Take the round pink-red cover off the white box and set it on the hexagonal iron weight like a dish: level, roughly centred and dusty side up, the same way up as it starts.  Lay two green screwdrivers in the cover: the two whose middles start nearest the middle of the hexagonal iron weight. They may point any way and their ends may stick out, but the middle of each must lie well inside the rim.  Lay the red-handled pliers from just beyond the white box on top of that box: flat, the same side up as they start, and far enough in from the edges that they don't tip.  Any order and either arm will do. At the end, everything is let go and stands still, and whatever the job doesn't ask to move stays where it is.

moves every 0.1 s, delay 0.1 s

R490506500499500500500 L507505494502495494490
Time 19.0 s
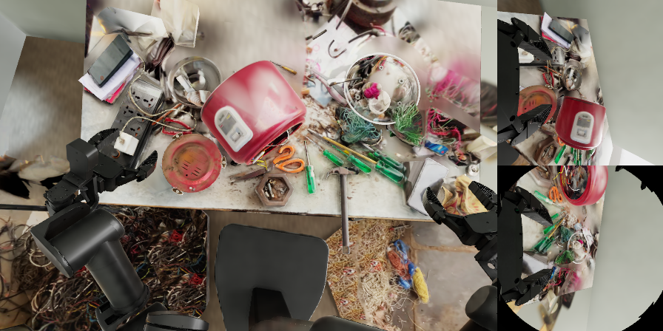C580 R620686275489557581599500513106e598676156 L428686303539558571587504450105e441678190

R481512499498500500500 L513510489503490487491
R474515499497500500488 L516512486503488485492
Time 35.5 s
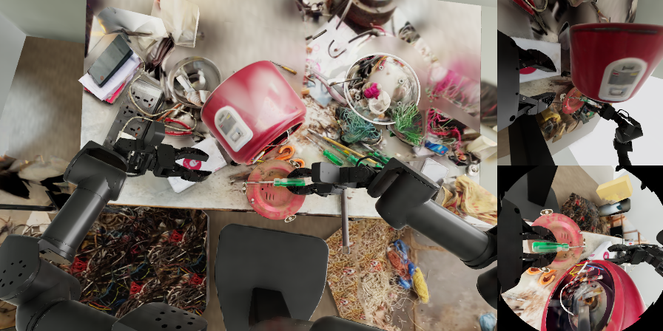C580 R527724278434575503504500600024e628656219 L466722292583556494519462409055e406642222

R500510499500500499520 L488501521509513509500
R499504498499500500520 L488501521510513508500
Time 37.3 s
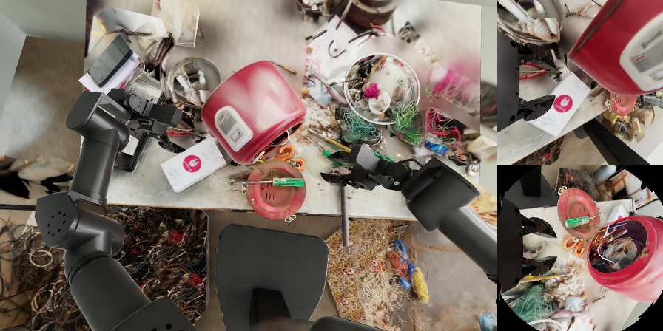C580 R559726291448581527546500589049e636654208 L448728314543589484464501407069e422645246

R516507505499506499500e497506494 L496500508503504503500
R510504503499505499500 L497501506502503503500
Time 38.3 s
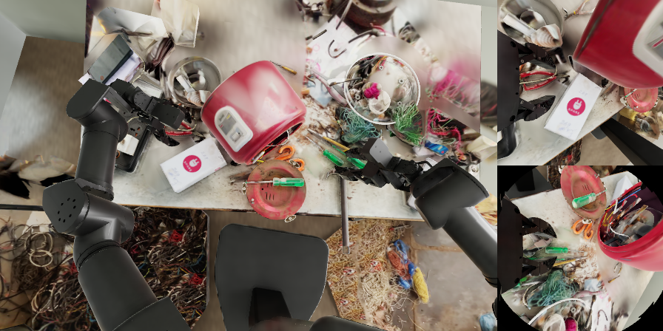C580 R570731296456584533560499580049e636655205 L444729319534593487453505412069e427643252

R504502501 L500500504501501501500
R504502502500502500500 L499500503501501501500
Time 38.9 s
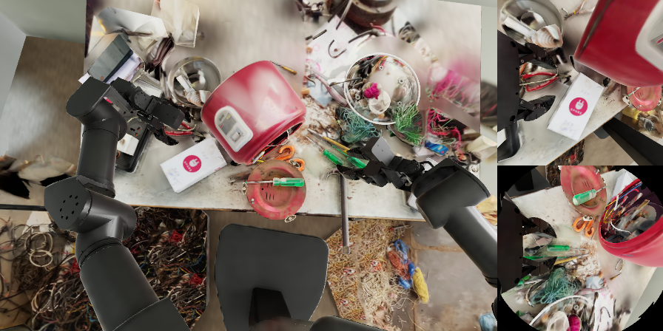C580 R572731296457584534561500579049e636656205 L444729320533594488452505412069e428643253

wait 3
R496507504499500500490 L514503504501501502460
R493513508500500500490 L528505508502502503460
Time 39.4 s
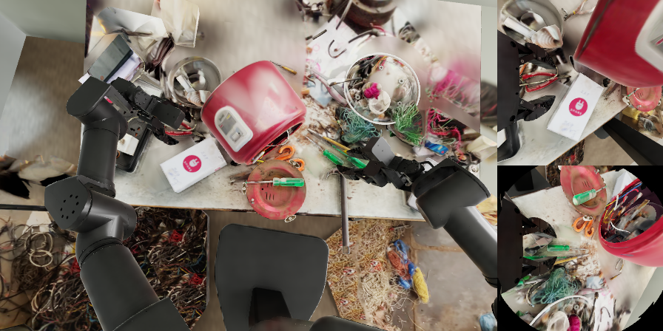C580 R572732297457584534562500579047e635656206 L445730321531594489452505412060e428643253

R493510506500500500492 L524504503501503502467
R494511504 L514517497500501501485
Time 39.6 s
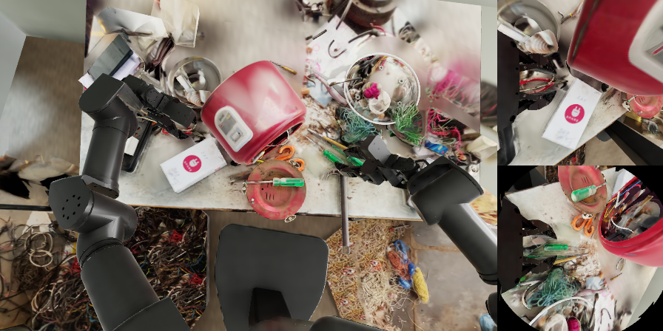C580 R570735298457584534562500579040e633658207 L452731323530595490450506414030e429644252

R493514507 L509530495500500500495
R490517506 L510536492
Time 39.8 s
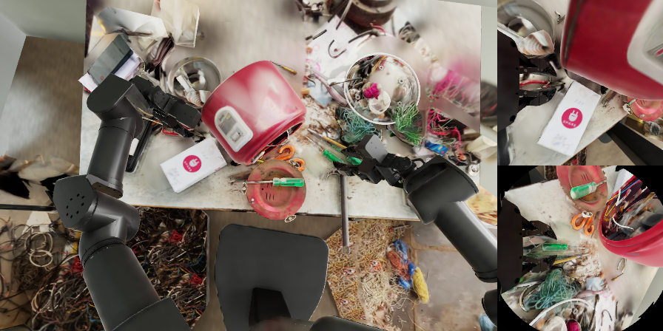C580 R569737299457584534562500579040e631659208 L454736322530595490450507414028e431646253

R492515505 L506526494
R493512505 L504516497
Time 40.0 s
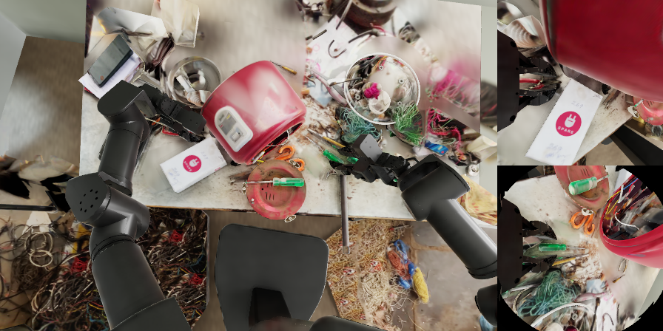C580 R567741301457584534562500579040e629660209 L455743321530595489450506414028e435648255

R496507503500500500460 L501507499500500500472
R498502501500500500460 L500502499500500500472
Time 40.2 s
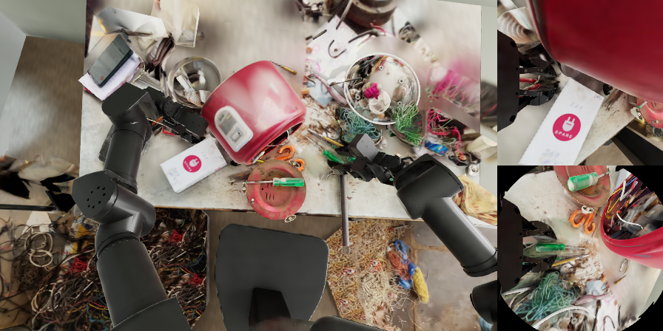C580 R566742301457584533562500579029e628661210 L456744320530595489450506414018e436648255

R500500501500500499472 L499499501500500500482
R500500501500500500480 L500500500500500500486
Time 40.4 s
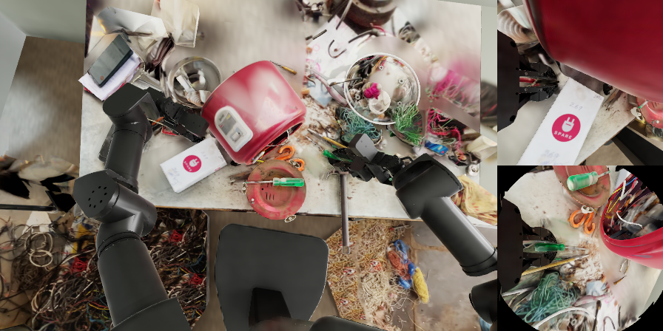C580 R566742301457584533562500578020e628661210 L455744320530595489450506414014e437648256

R499500500500499500480 L500500500500500500486
R499500500500499500480 L500500500500500500486
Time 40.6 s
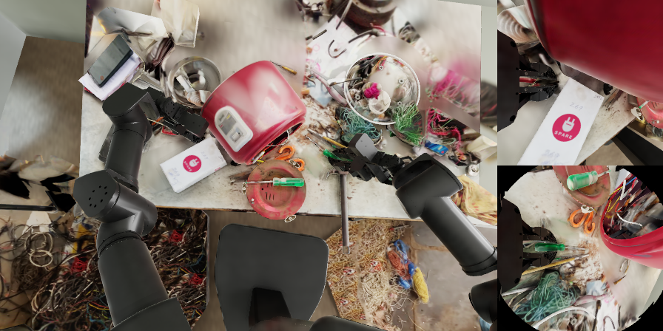C580 R566742301457584533562500579020e628661210 L456744321530595489450506414014e437648256

R500493500 L495499495500492500490
R500486500 L492498491500486500490
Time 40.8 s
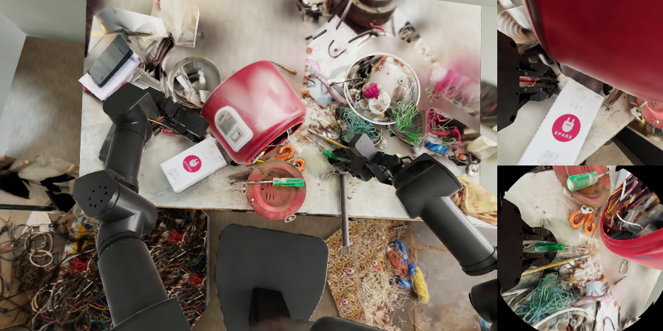C580 R566742301457584533562501579020e628661210 L455743321530595491455506411014e433648252

R500484502 L494499488499484500490
R499487503 L501500493499483500490
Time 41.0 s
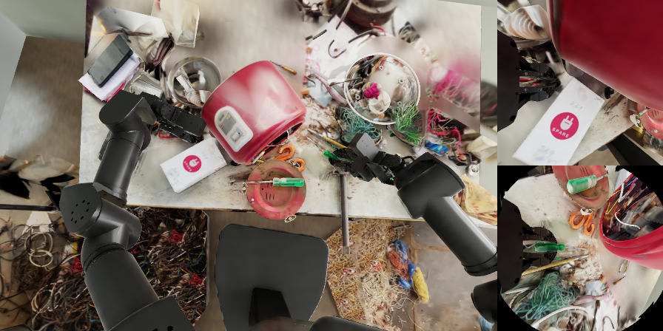C580 R566739301457584533561500579020e629660210 L453743319531595494466505406014e426649246

R500489501 L502499496500483500490
R499489501 L501499497500482500490e488508478
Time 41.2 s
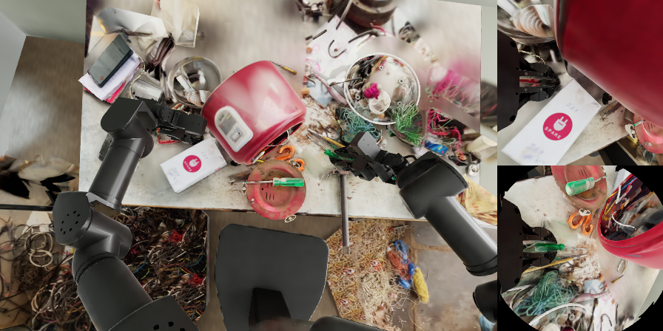C580 R566737301457584533561501579020e630659210 L453743319531595499479505402014e422650241

R500477502 L501483497500490499490e488502483
R499465502 L502468497
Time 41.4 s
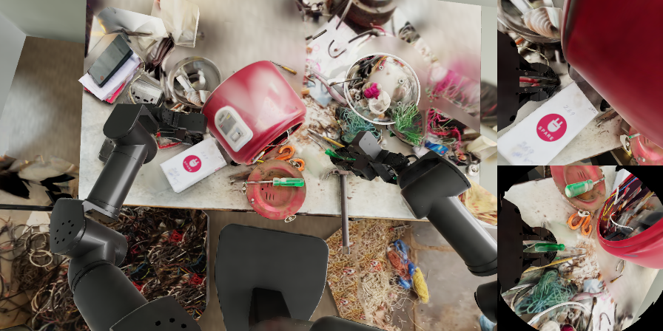C580 R567732300457584532562501579020e631658211 L453739318531595501488505401014e419650237

R499457504 L500460502
R499458503e503495503 L500460501
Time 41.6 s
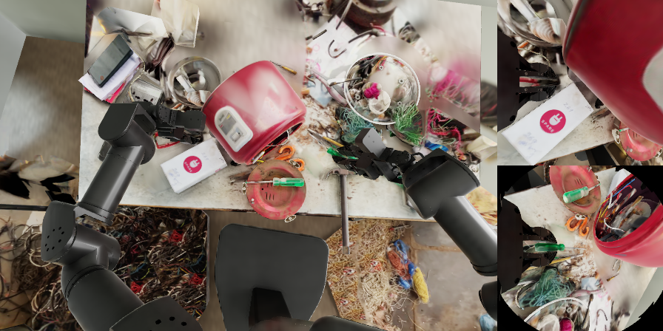C580 R567724301457584532562501579020e632656211 L453731318532595501488505401014e416648236

R499474503e500499501 L501477500
R497489503 L500493500
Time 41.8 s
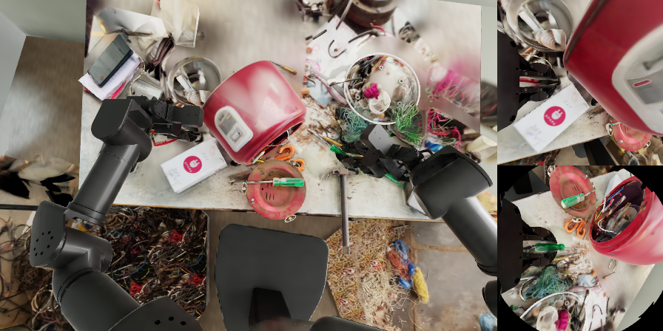C580 R567720302457584534562500579020e632656212 L453727318532595502488506401014e415646236

R498499499
R498499499
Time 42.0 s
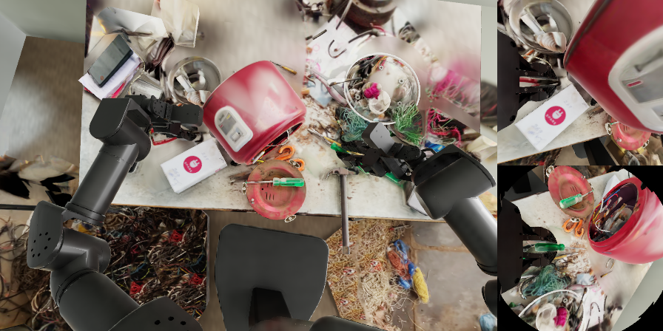C580 R567720301457584533562500579020e632656212 L453727318532595502488506401014e414646236

R498499499
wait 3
R488497490500497500490 L504500494500497500490
R477495481500494499490 L507500489500495500490
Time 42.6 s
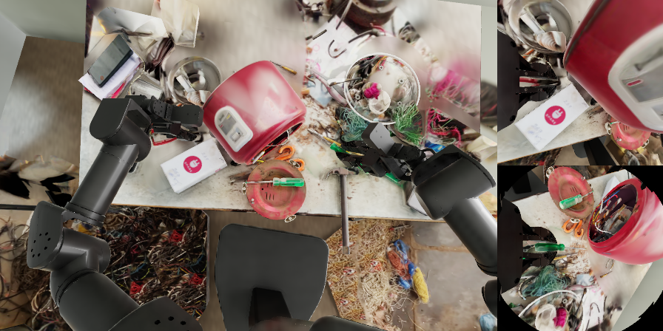C580 R565719300457584533560500580020e632656212 L453727317532595502490506401014e414646234

R472494476500493499490 L509500487500495500490
R472496476499493499490 L509500487500495500490
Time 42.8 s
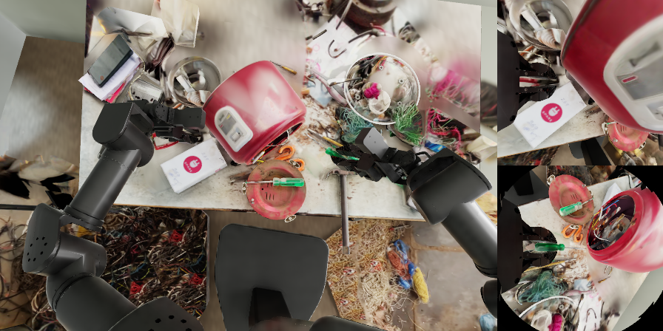C580 R558717294456585530555500583020e631657212 L456727314531595503495505400014e412646232

R472498476499492499490 L510500486500495500490
R473499477500492499490 L509500486500495500490
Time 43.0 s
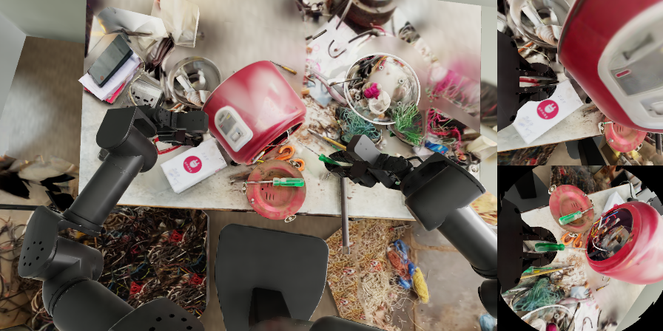C580 R552717289454585527551500586020e630658212 L458727311531595505499505400014e411645230

R474501477500493499490 L509500487500495500490
R473503476500493499490 L509500487500495500490
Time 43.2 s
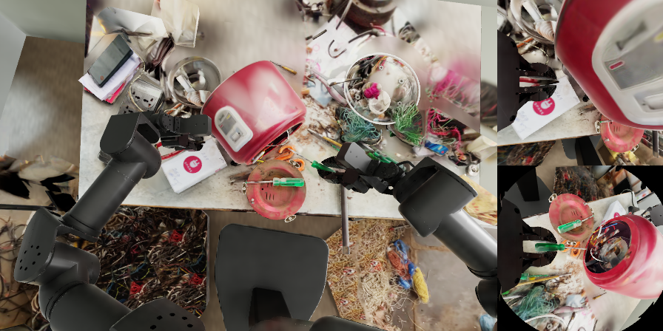C580 R547717284454585524547500588020e629659213 L459727308531595506503505400014e410645228

R472503476500493499490 L509500487500495500490
R473506476500493499490 L509500487501495500490
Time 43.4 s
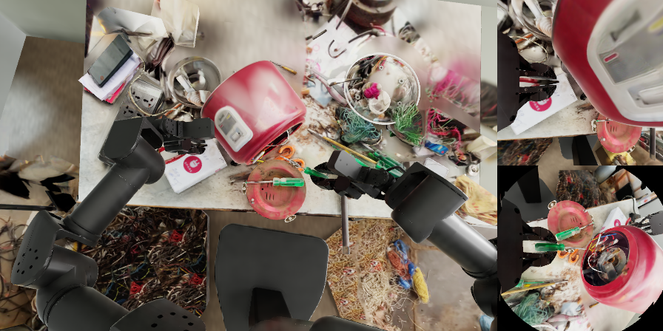C580 R542718280453586522542500591020e627660214 L461727306530595507507505400014e409645226

R473508476500492500490 L509500487501495500490
R474509475499492499490 L509500486500495500490
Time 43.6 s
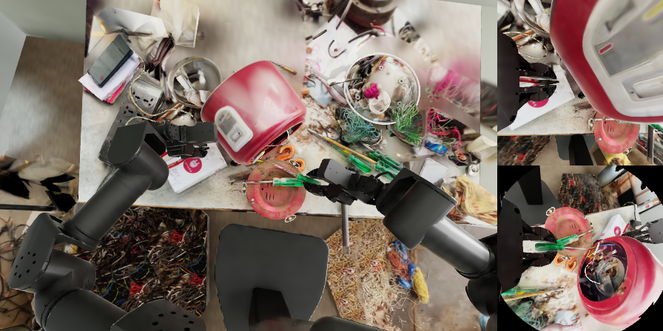C580 R538719276452586520538500592020e626661214 L462727304530595508510506401014e408645225

R473509476499493499490 L509499487500494500490
R472508477500493499490 L509499487500494500490
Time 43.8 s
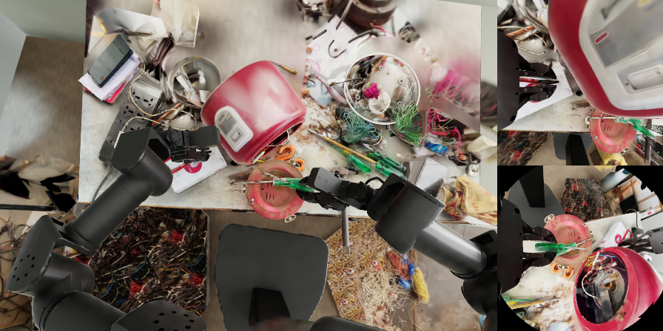C580 R532721271452586517534500594020e623662215 L464727301530595510515505401014e408645224

R474509477500493499490 L509500487500495500490
R485512486500495500490 L506507492
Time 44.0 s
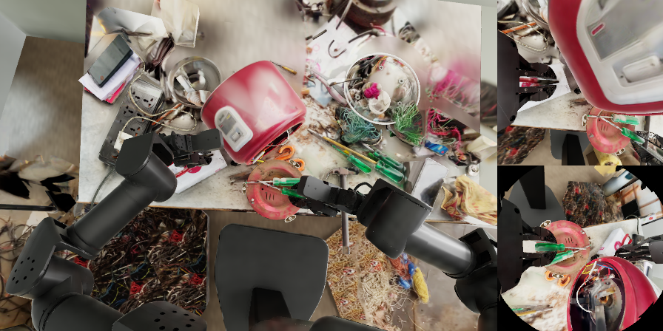C580 R526723266451586514528500596020e621664216 L466727298529595511519505402014e408646222

R496515496e502498502 L503513498
R504512500500501499515 L500510500500500500514
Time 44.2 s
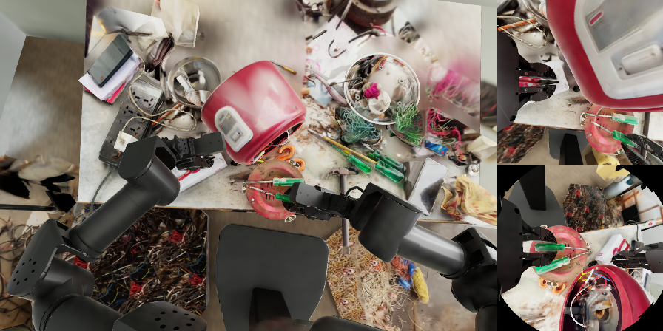C580 R525725265450586514527500596020e621664216 L466729298529595511519505402014e408647222

R504505501500501499515 L500504500500500500514
R502502500500500499512 L501501501501500500512
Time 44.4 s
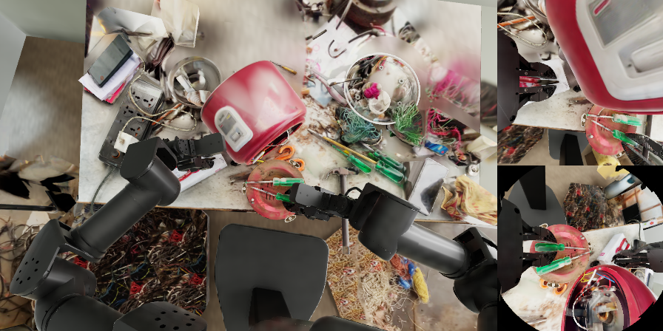C580 R525726265451586514528500596031e621663216 L466730297529595511519505402024e408647222

R501501500500500499505 L500501501501500500505
hold
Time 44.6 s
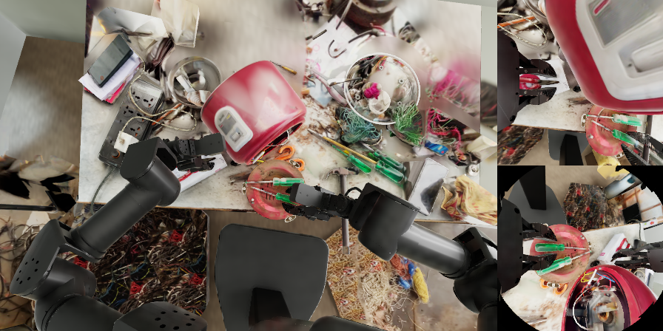C580 R525726265452586514528500596033e621663216 L466730297529595511519505402026e408647222

hold
hold
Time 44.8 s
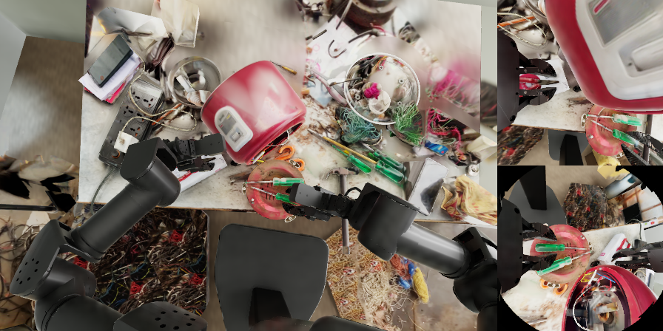C580 R526726265452587514528500596033e621663216 L466729297530595511519505402028e407646221

hold
R503489500 L488483497500500500510
R504477499 L477465493500500500510
R502476502 L474470494500500501535e483474487
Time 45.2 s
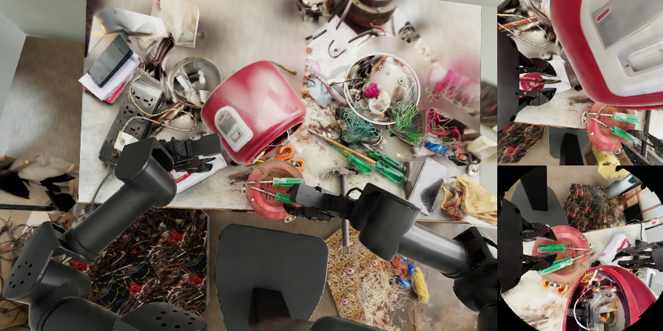C580 R527723265452587514528500596033e621663217 L462723296530595511519505402034e405642220

R501484502 L481486494500500500531e490485488
R501489500 L486495492500500500521
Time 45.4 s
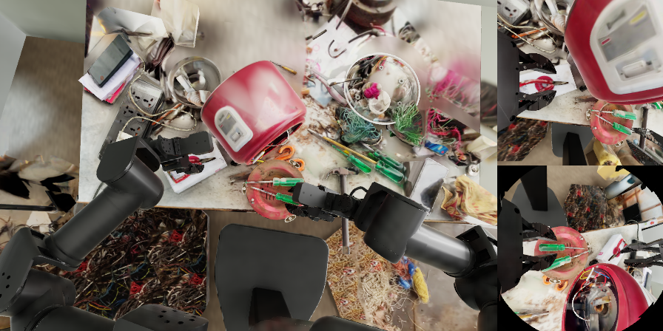C580 R527719265452587514528500596033e621662217 L458720295530595511519505402057e402638217

R500491501 L487495495500500501508
R500493501e503494506 L491496495
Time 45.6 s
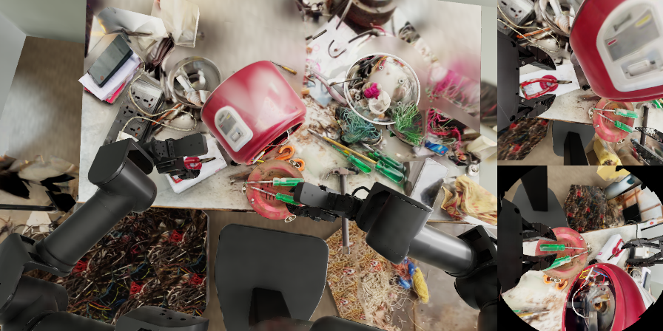C580 R527718265452587514528500596033e622662218 L455719294529595511519506402063e401635216

R500494500e504493506 L493497496
R502495503 L494498497
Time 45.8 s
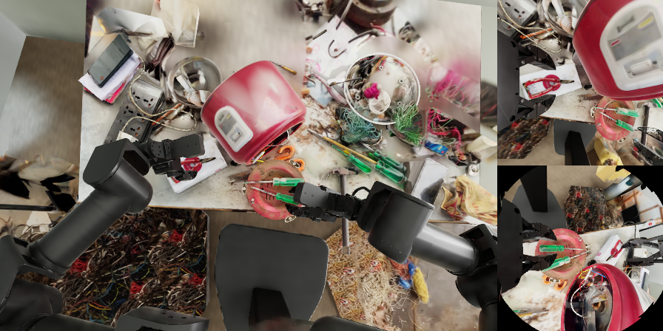C580 R527716265452586514528500596033e622661219 L454718293529595511519506402064e400633215

R501497501 L495498497
R500497501 L495498498
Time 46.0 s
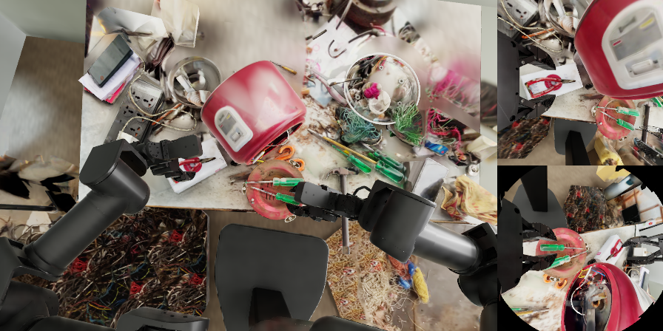C580 R527716265452587514528500596033e622660219 L453718293529595511519506402064e399632215

R500496500 L496498498
R500495500 L496498498
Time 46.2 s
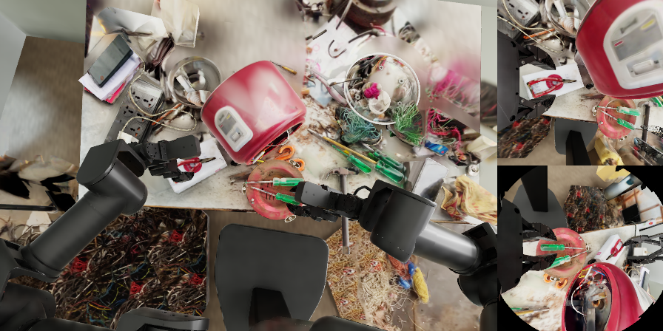C580 R527716265452587514528500596033e622660219 L452718293529595511519506402064e399631214

R500496501e504493505 L497498498
R500498501e504493505 L498499498
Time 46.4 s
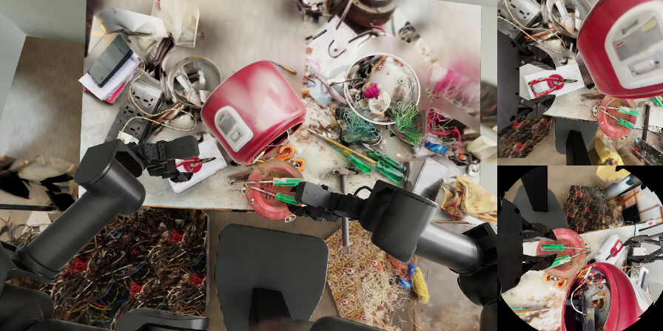C580 R527715264451586514528500596033e623659220 L451717292529595511519506402064e398630214

R502500503
hold
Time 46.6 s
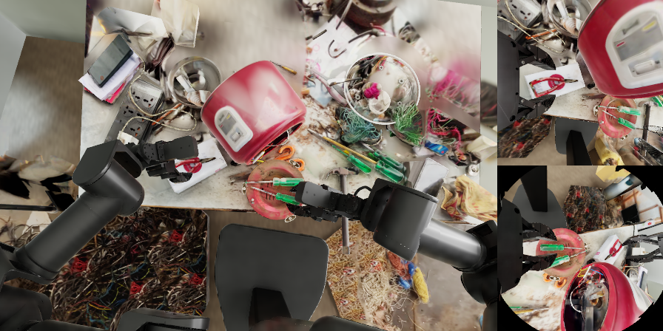C580 R527715265452586514528499596033e623659221 L451717292529595511519506402064e398630214

hold
hold
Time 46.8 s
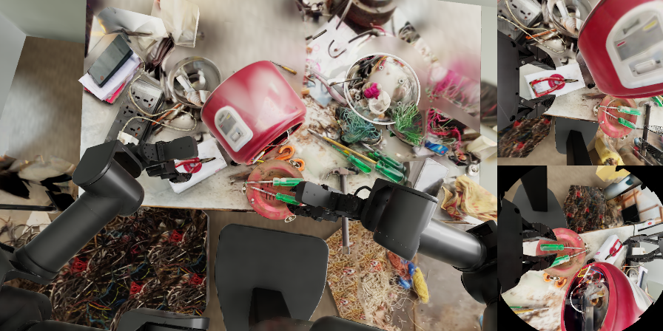C580 R527715265452586514528499596033e623659221 L451717292529595511519505402064e398630214

hold
hold
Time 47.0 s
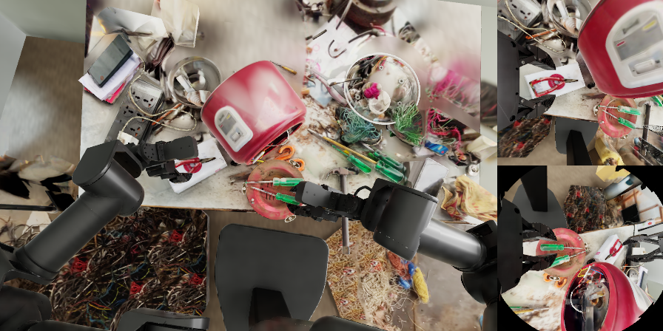C580 R527715265452586514528500596033e623659221 L451717292529595511519505402064e398630214

hold
hold
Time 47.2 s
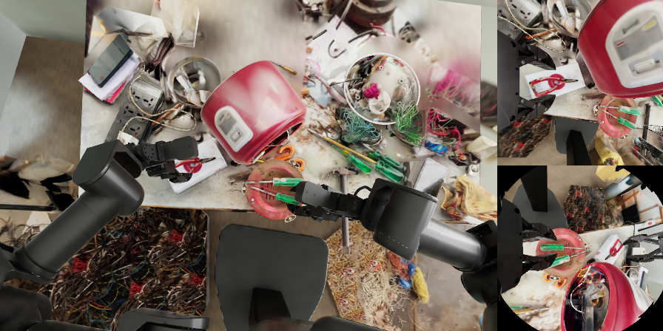C580 R527715265452586514528500596033e623659221 L451717292529595511519505402064e398630214

hold
hold
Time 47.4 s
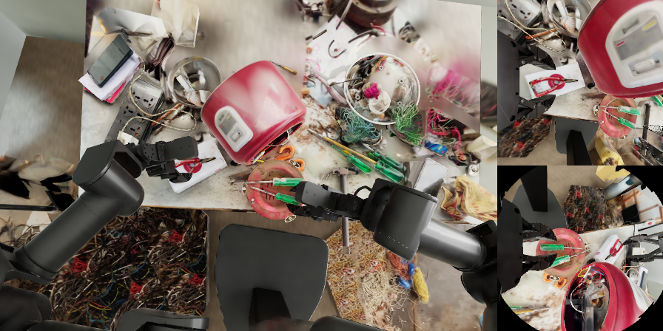C580 R527715265452586514528500596033e623659221 L451717292529595511519505402064e398630214

hold
hold
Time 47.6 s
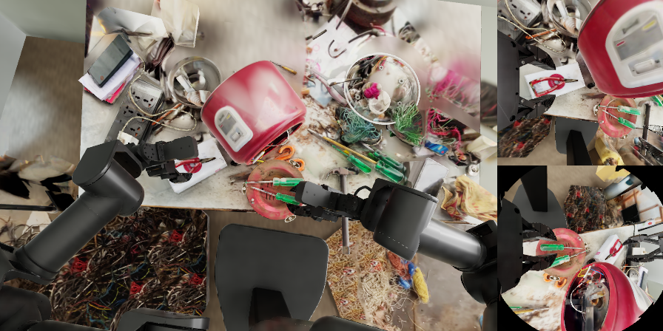C580 R527715265452586514528500596033e623659221 L451717292529595511519505402064e398630214

hold
hold
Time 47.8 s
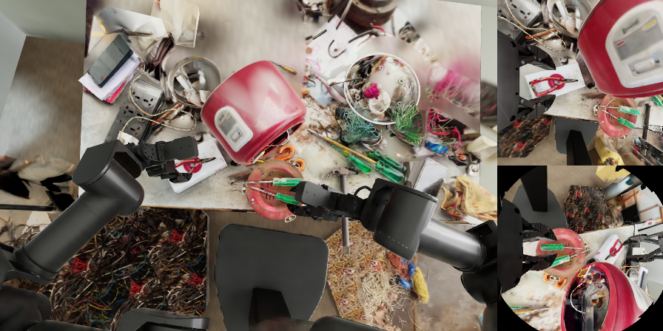C580 R527715265452586514528500596033e623659221 L451717292529595511519505402064e398630214

done
